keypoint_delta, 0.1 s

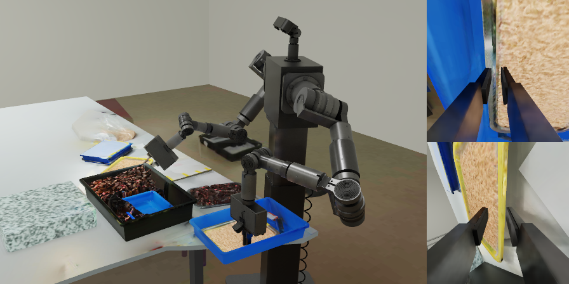R -330 831 1938, -71 68 20, 65 73 -18, 23. L 115 832 1268, 0 100 0, -50 0 86, 12. Camera 863, 0 34 94, 100 0 0

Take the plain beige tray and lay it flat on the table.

R525474496500501491493495494 L500494500505499491493499511
